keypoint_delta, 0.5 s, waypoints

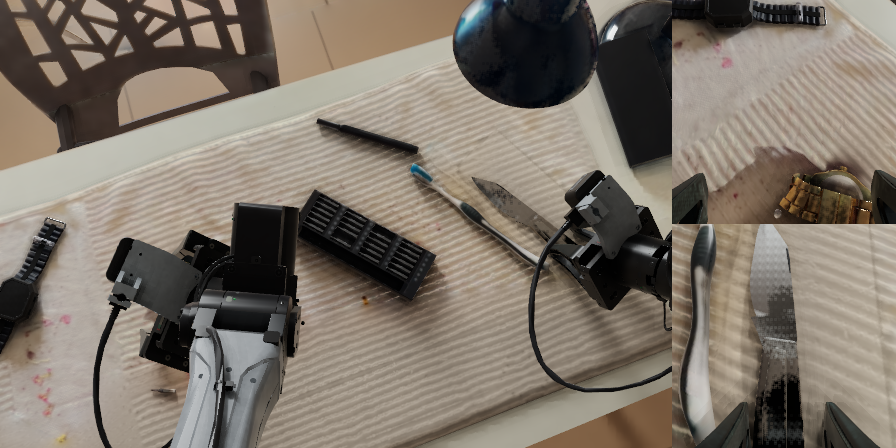R 268 806 253, -48 75 46, 70 0 71, 38. L -176 737 171, -65 71 28, 33 -8 94, 81. Camera 824, 0 95 32, 100 0 0

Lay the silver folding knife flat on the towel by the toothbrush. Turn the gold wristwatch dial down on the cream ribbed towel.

R500500500503500503496500497 L449479466567562431606554485
